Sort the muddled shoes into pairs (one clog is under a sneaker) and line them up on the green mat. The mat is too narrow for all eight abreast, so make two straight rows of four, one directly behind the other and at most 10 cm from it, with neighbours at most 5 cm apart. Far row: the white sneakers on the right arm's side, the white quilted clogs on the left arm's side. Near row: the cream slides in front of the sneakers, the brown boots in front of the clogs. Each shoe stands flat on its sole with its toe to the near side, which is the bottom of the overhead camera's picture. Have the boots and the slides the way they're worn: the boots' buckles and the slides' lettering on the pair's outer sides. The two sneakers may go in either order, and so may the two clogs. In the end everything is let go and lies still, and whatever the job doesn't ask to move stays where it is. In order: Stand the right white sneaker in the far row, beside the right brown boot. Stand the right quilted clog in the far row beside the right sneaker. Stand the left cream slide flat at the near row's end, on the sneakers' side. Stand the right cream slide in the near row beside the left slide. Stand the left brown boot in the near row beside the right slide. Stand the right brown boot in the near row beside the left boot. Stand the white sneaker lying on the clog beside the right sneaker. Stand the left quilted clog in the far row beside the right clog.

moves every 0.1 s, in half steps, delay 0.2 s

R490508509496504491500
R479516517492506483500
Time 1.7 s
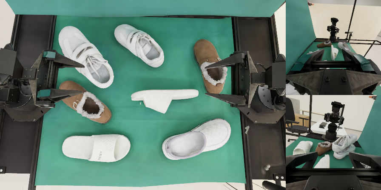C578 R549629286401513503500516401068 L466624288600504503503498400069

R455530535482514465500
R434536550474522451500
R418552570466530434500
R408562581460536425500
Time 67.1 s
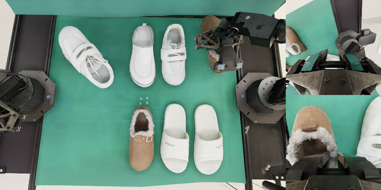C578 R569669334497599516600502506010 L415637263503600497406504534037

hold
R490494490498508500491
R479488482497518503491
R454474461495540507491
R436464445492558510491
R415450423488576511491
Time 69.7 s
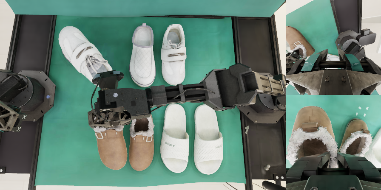C578 R482662260505599485401503486010 L415637263503600497406504534037

R490564490498516498491
R496552493498510498491
R501540496
R503528497
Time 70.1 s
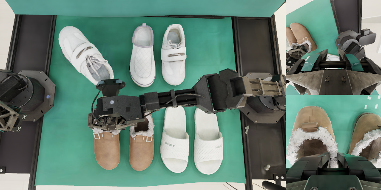C578 R479674258504599484400504498010 L415637263503600497406504534037

R503518497
R503508497
R503502497
hold
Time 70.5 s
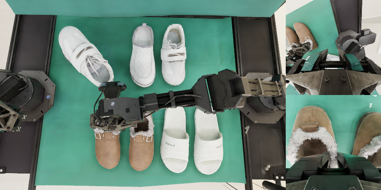C578 R479679258504598483400504499010 L415637263503600497406504534037

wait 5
R504498499500502500517
R506498499500502500517
R504486501500502500512
R500470502
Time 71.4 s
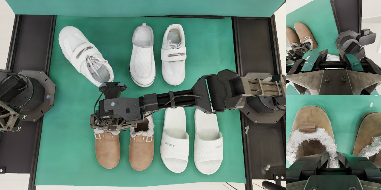C578 R479681258504598483400504500019 L415637263503600497406504534037

R497446505
R492426508
R491410512499500506500
R489406517500500510500
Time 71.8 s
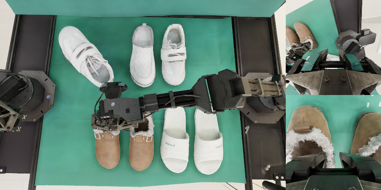C578 R480679258506598483400506500026 L415637263503600497406504534037

R485416526504498516500
R481420535505494521500
R470420556513484532500
R463428572519476539500
